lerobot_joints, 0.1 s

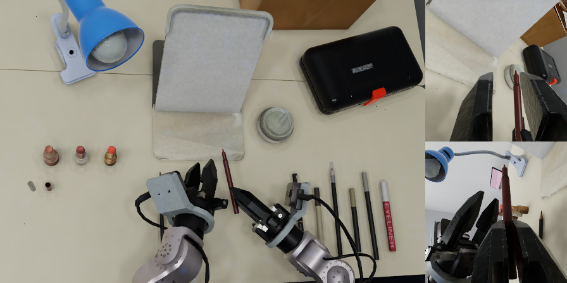R joints -10 -11 -6 0 86 49 10, 299 -25 87, 65 76 -1, 16 -14 -98, 7. L joints -17 10 -18 -25 -71 21 42, 335 35 110, 90 -29 -33, 6 -66 75, 24. Camera 142 206 874, 29 -23 -93, -2 -97 23
{"right_j1.pos": -10.0, "right_j2.pos": -10.7, "right_j3.pos": -5.9, "right_j4.pos": -0.1, "right_j5.pos": 86.0, "right_j6.pos": 49.2, "right_j7.pos": 9.7, "right_grip.pos": 9, "left_j1.pos": -17.1, "left_j2.pos": 9.7, "left_j3.pos": -18.0, "left_j4.pos": -25.0, "left_j5.pos": -71.0, "left_j6.pos": 21.4, "left_j7.pos": 42.2, "left_grip.pos": 30}

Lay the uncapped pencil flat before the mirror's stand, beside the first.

{"right_j1.pos": -10.0, "right_j2.pos": -10.7, "right_j3.pos": -5.9, "right_j4.pos": -0.1, "right_j5.pos": 86.0, "right_j6.pos": 49.2, "right_j7.pos": 9.7, "right_grip.pos": 0, "left_j1.pos": -18.1, "left_j2.pos": 7.5, "left_j3.pos": -18.9, "left_j4.pos": -23.1, "left_j5.pos": -71.9, "left_j6.pos": 20.3, "left_j7.pos": 40.5, "left_grip.pos": 30}
